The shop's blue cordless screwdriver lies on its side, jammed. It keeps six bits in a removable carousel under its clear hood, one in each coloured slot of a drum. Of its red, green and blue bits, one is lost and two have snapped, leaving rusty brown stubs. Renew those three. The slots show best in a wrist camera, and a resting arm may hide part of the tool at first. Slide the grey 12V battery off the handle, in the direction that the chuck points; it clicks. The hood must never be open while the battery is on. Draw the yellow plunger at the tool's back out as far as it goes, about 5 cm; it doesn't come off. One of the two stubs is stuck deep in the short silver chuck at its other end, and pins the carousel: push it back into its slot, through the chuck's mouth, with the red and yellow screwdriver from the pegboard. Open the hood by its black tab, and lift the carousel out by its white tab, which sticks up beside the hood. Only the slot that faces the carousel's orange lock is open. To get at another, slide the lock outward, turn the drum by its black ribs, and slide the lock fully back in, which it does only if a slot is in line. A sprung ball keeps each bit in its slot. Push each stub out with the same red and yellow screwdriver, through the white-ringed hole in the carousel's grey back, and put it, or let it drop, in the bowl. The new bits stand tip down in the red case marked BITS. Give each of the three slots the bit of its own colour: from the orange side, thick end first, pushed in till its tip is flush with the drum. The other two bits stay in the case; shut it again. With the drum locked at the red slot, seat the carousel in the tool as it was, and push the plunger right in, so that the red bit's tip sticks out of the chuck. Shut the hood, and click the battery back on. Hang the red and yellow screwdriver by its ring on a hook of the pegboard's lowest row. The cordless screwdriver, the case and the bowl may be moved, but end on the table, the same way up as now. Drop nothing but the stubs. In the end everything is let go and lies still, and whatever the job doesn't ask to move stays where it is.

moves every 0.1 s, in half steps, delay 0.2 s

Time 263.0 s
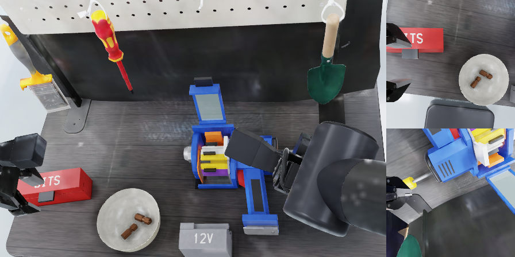C557 R521689351504572569539435565000e552587267 L391687332518598502509500400050e348604259

R538528498500480480500
R532522499500484484500
R520512498501492490500
R518510498499494492500
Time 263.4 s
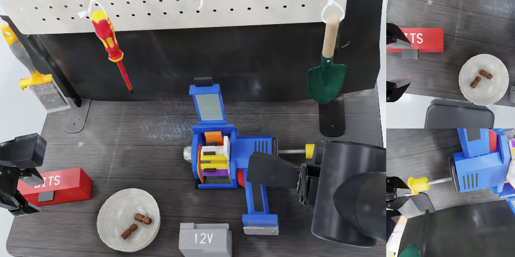C557 R528695351503571570519431570000e551587268 L391687332518598502509500400050e348604259

R516510500499492490500
R518512498499492490500e501510494
R514510499501492492500e501510494
R518512496499496494500
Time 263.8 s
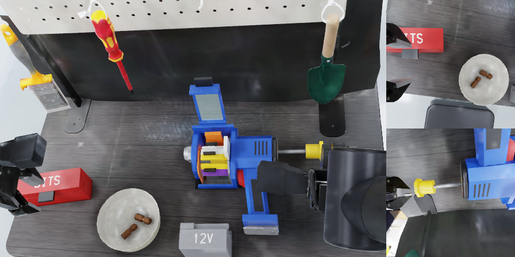C557 R530696351503571570510430571000e551588268 L391687332518598502509500400050e348604259

R518510498499494494500
R514510501501494494500
R512508499
R504506498
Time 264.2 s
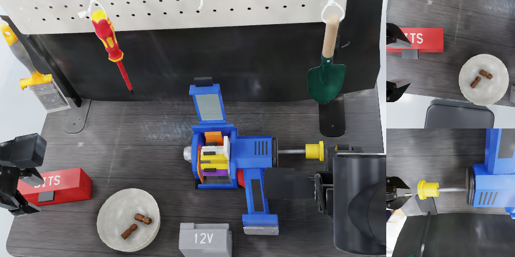C557 R533698352503571571504429570000e551589267 L391687332518598502509500400050e348604259

hold
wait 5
R500518516
R496538537
R485534532
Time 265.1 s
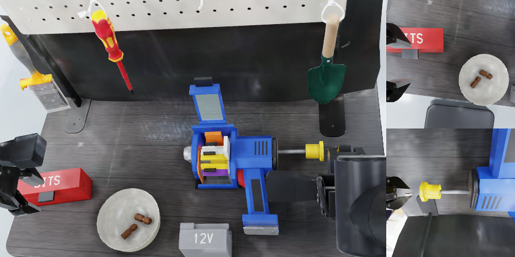C557 R534700353503570571503429570000e548592267 L391687332518598502509500400050e348604259

R480524520
R473510511
R468502503
R462500502
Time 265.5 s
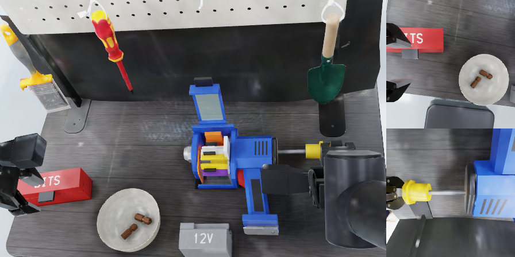C557 R530705358504570571503429570000e540597269 L391687332518598502509500400050e348604259

R454500503
R450498503
R450498503
R452498503
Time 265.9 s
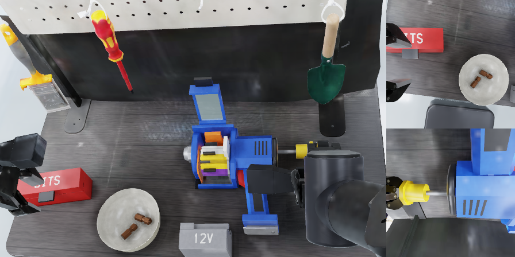C557 R524705358504570571503429570000e537598270 L391687332518598502509500400050e348604259

R452498503
R468500501
R482500502
R508496497
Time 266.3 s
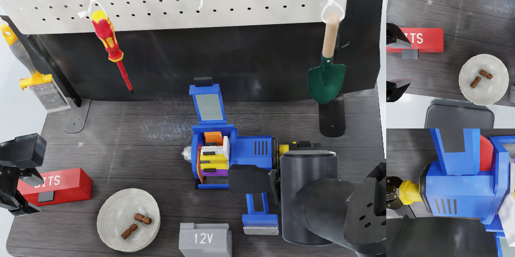C557 R517705358504570571503429570000e535598271 L391687332518598502509500400050e348604259

R525492491
R523468470
R511446451
R495460468e549470489
